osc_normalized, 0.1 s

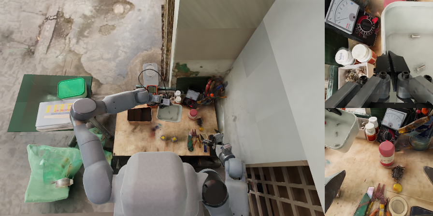R 295 -320 260, 78 25 -58, 29 -96 -2, 101. L 516 -103 193, 10 -67 -73, -95 17 -28, 3. Camera 60 -19 1337, 35 -1 -94, -2 -100 0

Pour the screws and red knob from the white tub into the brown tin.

[0.000, 0.000, 0.000, 0.000, 0.000, 0.000, -1.00, 0.036, 0.063, 0.037, 0.035, -0.079, -0.056, 1.00]
